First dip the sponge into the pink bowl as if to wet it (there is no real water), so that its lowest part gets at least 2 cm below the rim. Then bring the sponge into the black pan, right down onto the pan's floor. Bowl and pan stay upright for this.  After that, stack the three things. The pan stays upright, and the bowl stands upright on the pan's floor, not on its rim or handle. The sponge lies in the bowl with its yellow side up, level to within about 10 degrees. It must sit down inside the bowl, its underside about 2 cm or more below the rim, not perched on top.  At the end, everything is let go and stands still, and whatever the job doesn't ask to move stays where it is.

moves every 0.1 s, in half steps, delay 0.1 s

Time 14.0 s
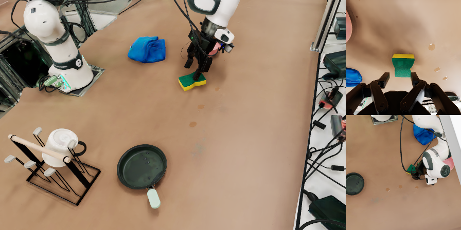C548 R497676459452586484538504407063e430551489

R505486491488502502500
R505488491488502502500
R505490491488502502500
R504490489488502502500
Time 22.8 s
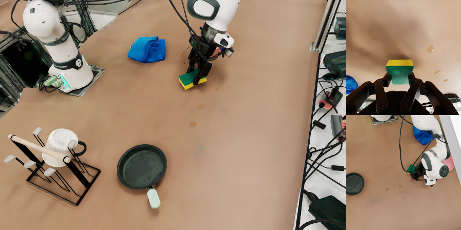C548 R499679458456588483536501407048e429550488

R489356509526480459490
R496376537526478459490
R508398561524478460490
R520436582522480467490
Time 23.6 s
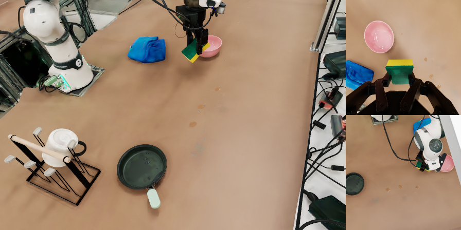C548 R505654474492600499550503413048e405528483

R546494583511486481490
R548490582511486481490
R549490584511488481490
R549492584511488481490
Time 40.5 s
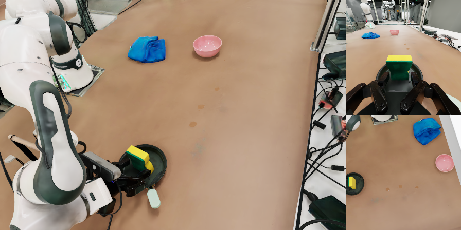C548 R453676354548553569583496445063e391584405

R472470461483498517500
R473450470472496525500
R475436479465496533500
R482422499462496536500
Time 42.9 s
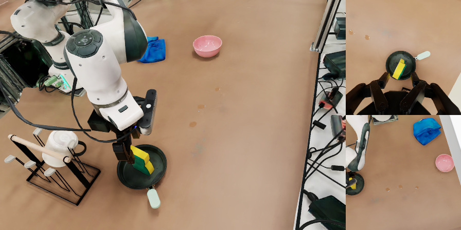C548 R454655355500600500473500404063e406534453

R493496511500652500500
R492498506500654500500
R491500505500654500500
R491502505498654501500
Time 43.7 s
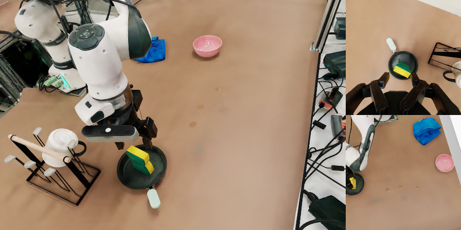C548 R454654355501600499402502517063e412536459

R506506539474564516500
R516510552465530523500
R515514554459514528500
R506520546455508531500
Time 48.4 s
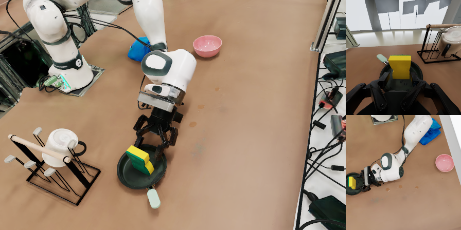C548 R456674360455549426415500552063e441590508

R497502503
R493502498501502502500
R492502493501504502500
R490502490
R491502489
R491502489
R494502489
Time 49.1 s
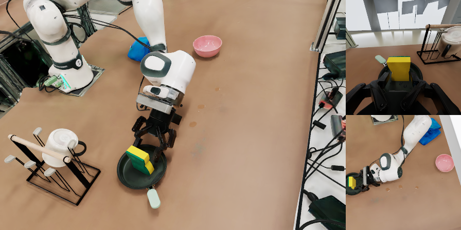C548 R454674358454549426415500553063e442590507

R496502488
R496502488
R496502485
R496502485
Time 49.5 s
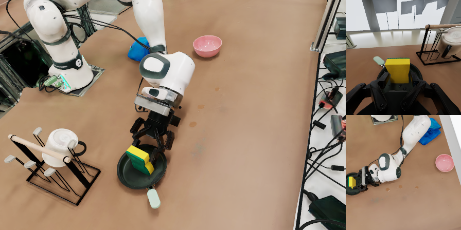C548 R452674357453549427416500554063e442590506

R500502487
R504504492
R506504495
R507504497
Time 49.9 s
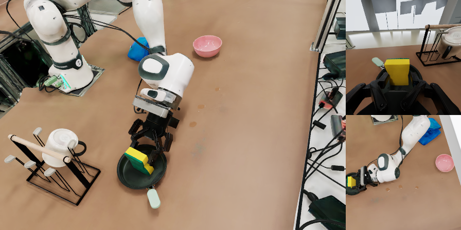C548 R451674356452549427416500555063e442590505

R507504497
R507504497
R506504498
R503504497
R500502497
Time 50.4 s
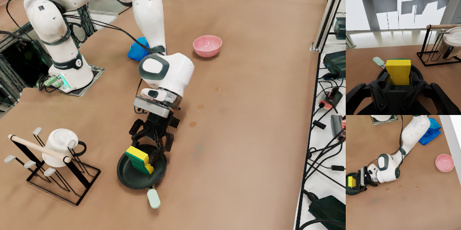C548 R452674355453550427416499554063e442590505

R500502497
hold
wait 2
R502502499500500500460
R502502499500500500460
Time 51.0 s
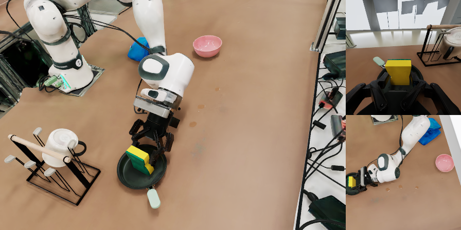C548 R452674355453550427416499554062e443590504

R500502500500500500460
R500502500500500500460
R499502498500500500460
R499502498500500500460
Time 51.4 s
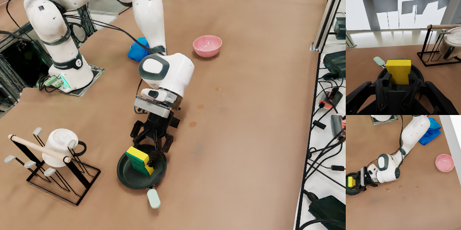C548 R452674355453550427415499553048e443590504

R499474498506500498460
R500444500512498496490
R500418503525494490490
R498404510539492484490
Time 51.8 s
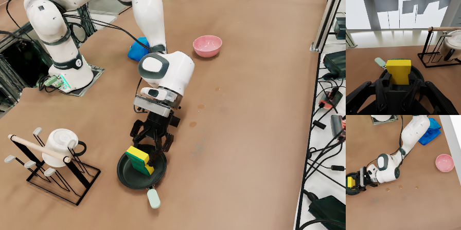C548 R453670354454551427415498552048e442586504

R500412536551492480490
R505426560556490478490
R516456590552492481490
R522484613544494485490
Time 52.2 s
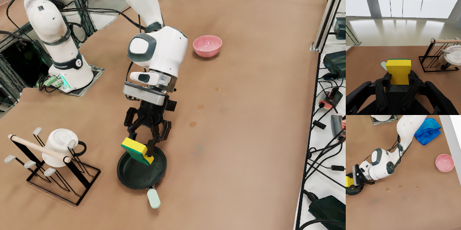C548 R456654355464568437411495546048e436564499

R527502630538494490490
R517510607525496496490
R513510602522498498490
R509508601520498499490
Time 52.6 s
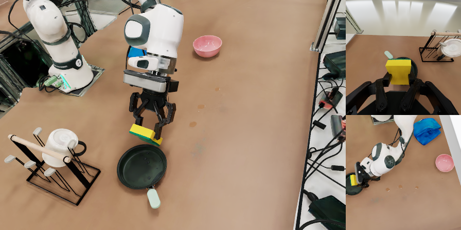C548 R462654369470579446409494542048e428550499

R513504605522498498490
R505502586517500499490
R509502591519500498490
R510504595522500498490
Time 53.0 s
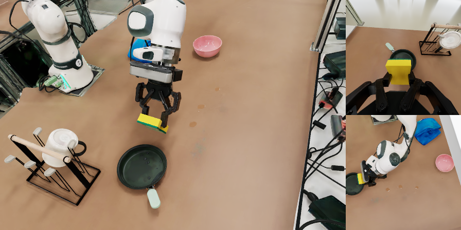C548 R467654379473583451408493539048e423546501

R514506607523498497490
R507506589520500497490
R508506593520500497490
R510508599523500497490
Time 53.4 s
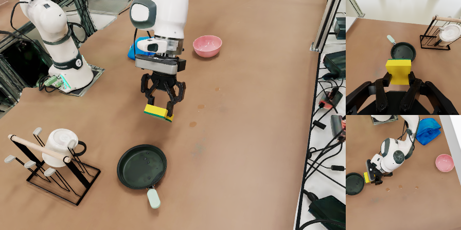C548 R471654388475587456407492536048e419542502

R515508608525500496490
R510508592520502497490
R511508594522500495490
R512508598523502497490
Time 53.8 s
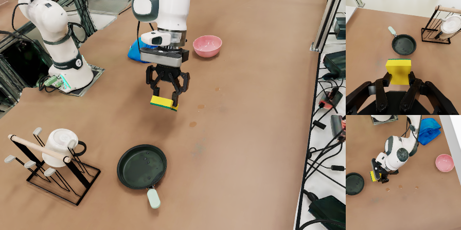C548 R476654400479591463406492533048e414538502

R516508610525500496490
R510508592522502498490
R514508597522500498490
R516508600523500497490
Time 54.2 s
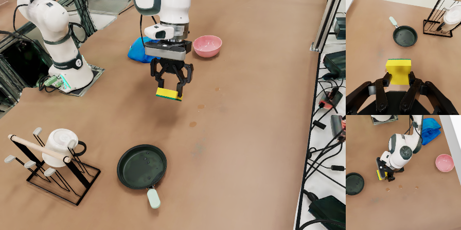C548 R480654411482594470405492531048e411535502

R523510612525500496490
R515510596522500498490
R518508599522500498490
R520508602523500500490
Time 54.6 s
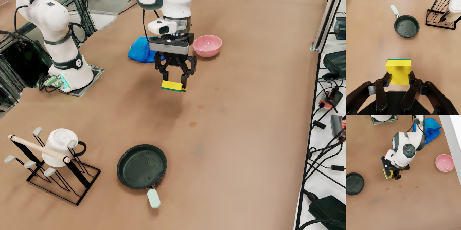C548 R484654422486596477404492528048e408533501

R526508612524500498490
R518506593520502499490
R518506596520500499490
R517506601523500500490
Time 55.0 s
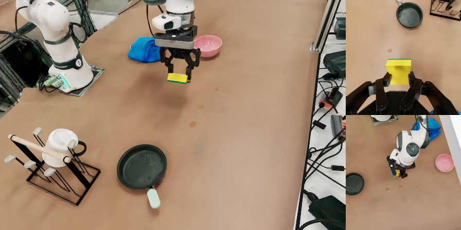C548 R489654432489598485403493525048e406531500

R522508613524500498490
R514508594521500501490
R514508594521500501490
R515508598521500501490
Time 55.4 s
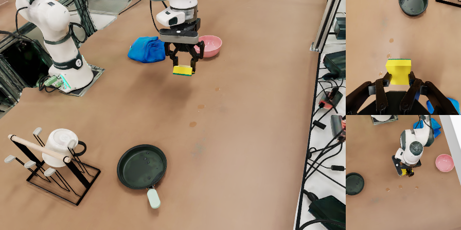C548 R494654443492599493403494523048e405530499

R521510609524498501490
R511510591520500502490
R511510591520498502490
R514512594522498502490
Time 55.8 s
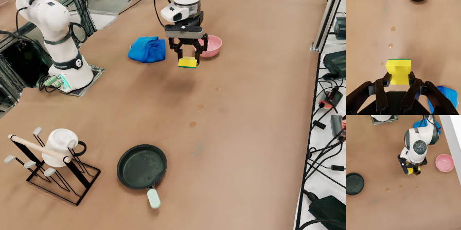C548 R498654454495600499402495521048e404530498

R518512606525498503490
R509512585521500504490
R510512587518500503490e510506502
R511514594521498504490
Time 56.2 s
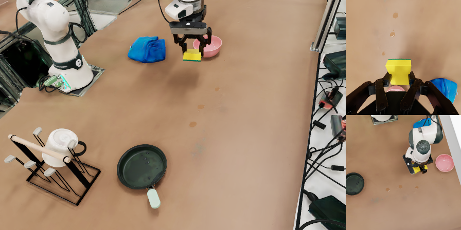C548 R503654464498600507402496518048e404530498

R517516607525498503490
R507516589519498505490
R507518589519498505490
R510518592519498505490
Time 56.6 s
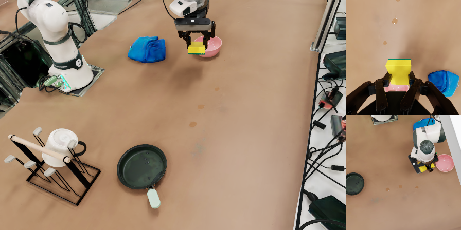C548 R508653475500599515401498516048e405530498

R514522604524498504490
R505524583518498506490
R508528583518498506490
R512530588518498506490
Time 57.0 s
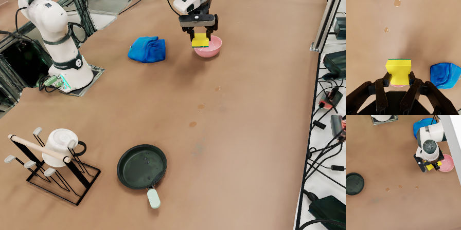C548 R513652488503597525401500513048e406531498

R518532599519496505490
R510536579513496507490
R509546578516496507490
R506552575516496507490
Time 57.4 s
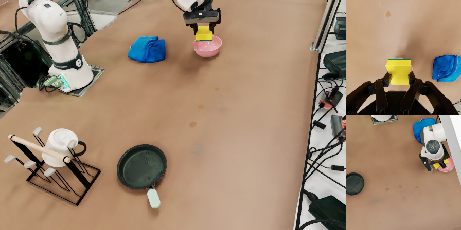C548 R517651499506594533401502511048e408532499

R506556572518498506490
R504556566516498507490
R499552557513498510490
R494556543512498508490
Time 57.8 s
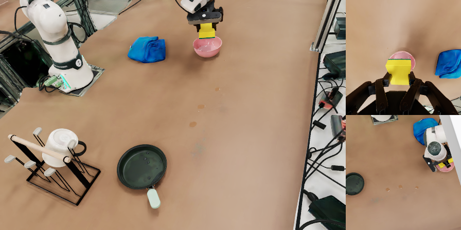C548 R520653506507592540400504509048e410534500

R490560536512498508490e536530510
R485562530512498508490
R484564525512498508490
R485558523510500510490
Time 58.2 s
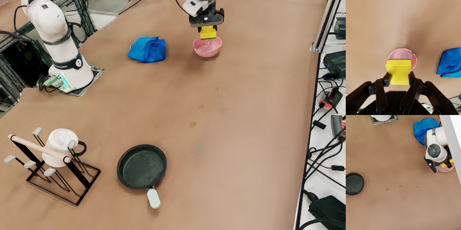C548 R521655508507590543400504507048e412536500

R486558524509500508490
R486558527512500508490
R484560528512498508490
R483556527508500509490
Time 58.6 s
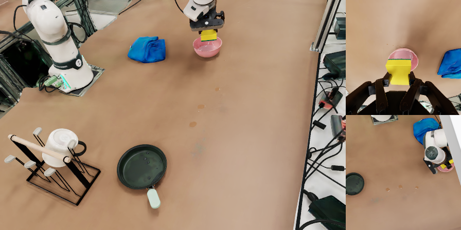C548 R522657509508588547400506506048e414537499

R482552522506500511490
R482546525504500512490
R482544525504502512490
R480544523504502512490
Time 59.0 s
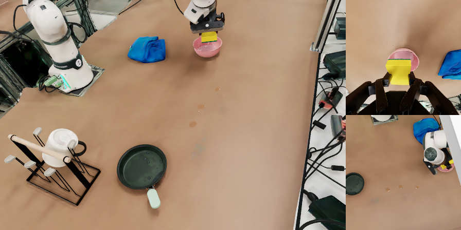C548 R522658509508587548400506506048e415537499

R479544522504502512490
R479544522504502512490
R479544522504502512490
R479544522504502512490
R479544522504502512490
R484542518503502510490
R489530512501500507490
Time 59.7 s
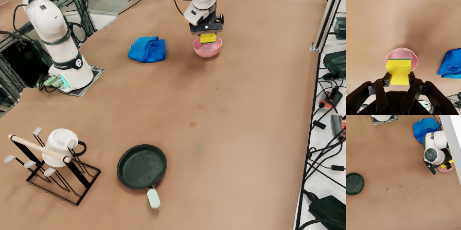C548 R520662511505587549400502506048e416538500

R495514507
R499502506
R501496504
R500496503
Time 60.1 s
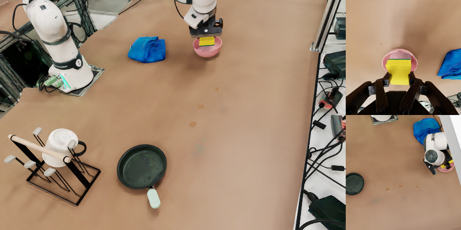C548 R520664511504587549400501506048e417540501

R498496504
R497498503
R497498503
R497498503
R497498503
R497498503
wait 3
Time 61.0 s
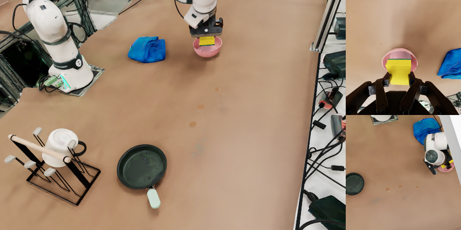C548 R520664512504587549400501506048e417540501

hold
R500504500497502500490
R500512497494502499490
R500522497
R502532496
R502540493
R505546493
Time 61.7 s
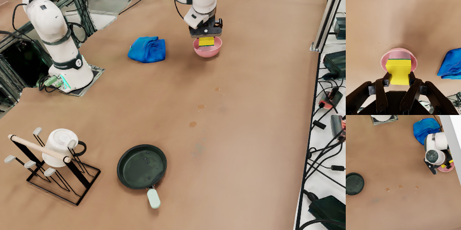C548 R519666512503587549400500506048e418541502

R507536492496500495490
R509534492495500494490
R511532494495500494490
R512530496496500495490
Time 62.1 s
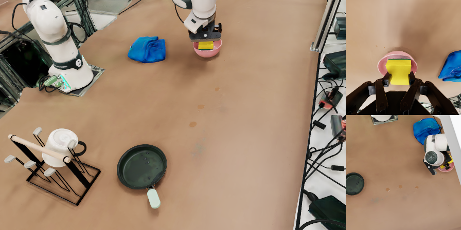C548 R518670512503587549400499507048e420543503

R509526495496500495490
R509526495496500495490
R509528495496500495490
R509528495496500495490
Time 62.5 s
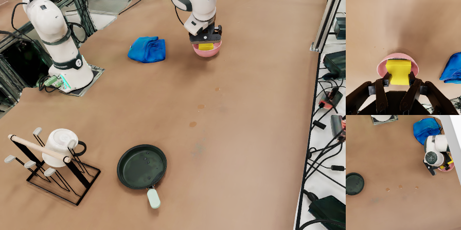C548 R518673512503587549400499507048e421544504

R506524495496500495516
R505520493496500495516
R505514493498500494516
R505512493498500494511
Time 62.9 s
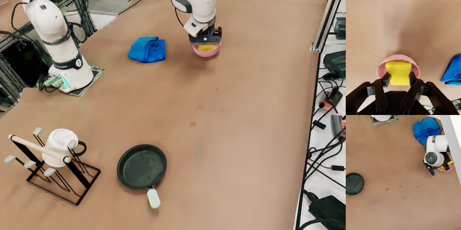C548 R518675512503588548400499507055e421545504

R505510493
R504510492
R504510492
R501508494
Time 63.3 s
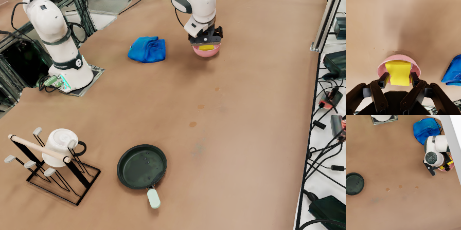C548 R519675512504588548400501507063e421545504

R498506494
R496502498
hold
hold
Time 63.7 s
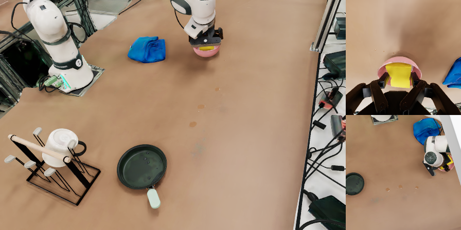C548 R519676511505588547400502507063e422545503

hold
R497498500
R497498500
R497496500
R498496501
R498496501
R498496501
R496492501
R493486501
R493478501
R493470501
R493458501
R490448498
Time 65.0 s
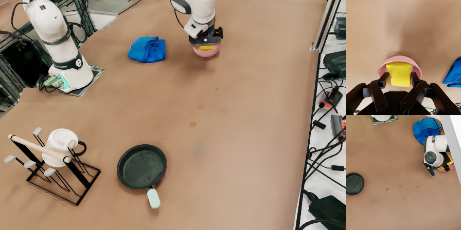C548 R520675512506588548400503507063e421544503

R489432496486498511500
R487420493471496521500
R510428497461496528485
R541442500457496529485
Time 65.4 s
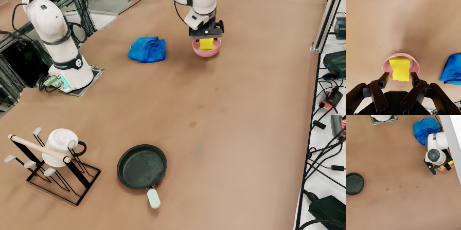C548 R520667511502591542400500505062e419542503

R569468493453496530470
R582494480453498530478
R575514475457498527485
R568532473459498525482
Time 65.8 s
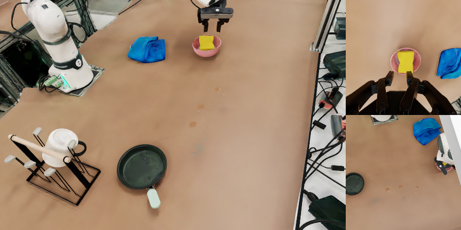C548 R528659513492596527401490504034e422547507

R557536472460498524489
R548532474463498522490
R538524480470498517500
R525522483474500513500
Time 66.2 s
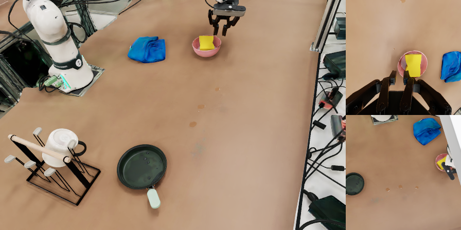C548 R536664511483598513402482504020e432562509

R513518484479500512500
R504516486480500511500
R500514487482500509500
R497514487482500509500
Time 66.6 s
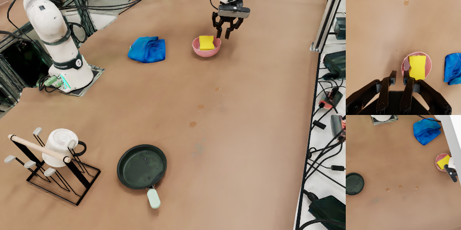C548 R538667511480598509402480505020e435569508

R496514488483500508500
R496512488485500510500
R496506488486502508500
R496500488488502507500
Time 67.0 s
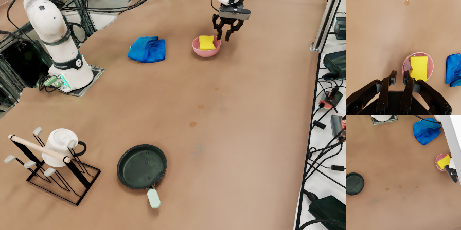C548 R538670511479598506402479505020e436571509

R496496488488502507500
R494494489488502507500
R492494491488500507500
R492496491488500507500
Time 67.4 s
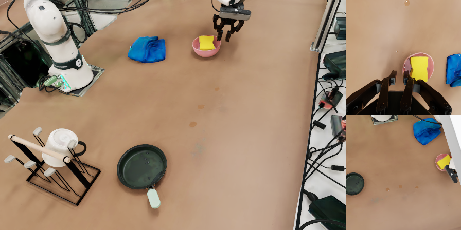C548 R539670510479598506402479505020e437572508

R492496491488500507500
R492496491489500506500
R492496491489502506500
R492496491489502506500
R492496491489502506500
R492496491489502506500
R492496491489502506500
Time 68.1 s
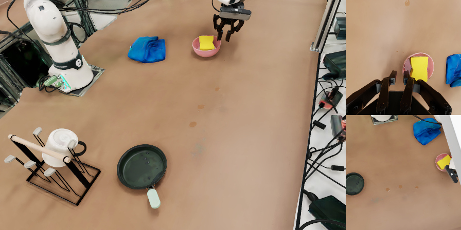C548 R538670510479598506403478505020e437572508

R494498492489500506500
R498498494493500503500
R501500494
R501500494
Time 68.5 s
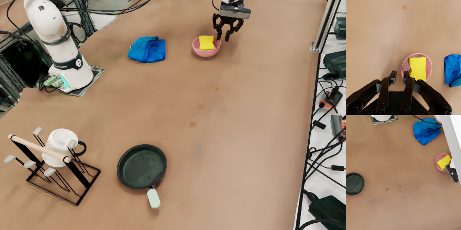C548 R538670510477597502403477506020e437573508

R501500494
R499498496
hold
hold
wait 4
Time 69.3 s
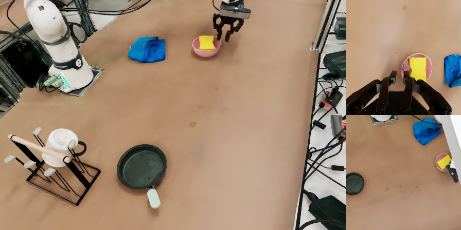C548 R538669509476597502403476506020e437574508

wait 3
R495504504
R492508506
R491514505
R491520505
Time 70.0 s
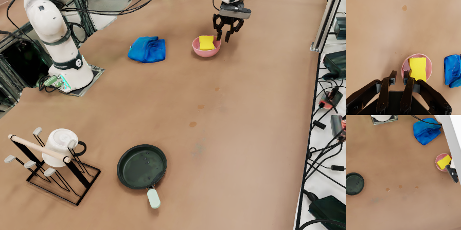C548 R537670510476597501403476506020e438574508

R490526500
R490528500
R492528499
R496522501
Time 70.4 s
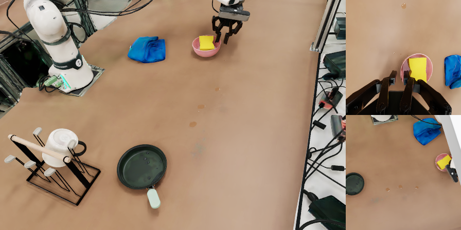C548 R536673510474597500404474506020e438575509

R497522503
R498522504
R498520504
R498518504503500495500
